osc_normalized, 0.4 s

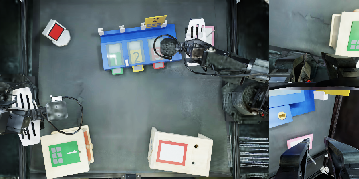R 231 -208 133, 56 1 -83, 83 8 56, 27. L -46 283 205, -1 0 -100, -98 -20 0, 29. Camera -1 1 853, 5 -2 -100, 0 -100 2

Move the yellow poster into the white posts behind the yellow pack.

[0.101, 0.186, 0.081, -0.014, 0.255, 0.017, 0.12, 0.000, 0.000, 0.000, 0.000, 0.000, 0.000, 0.06]
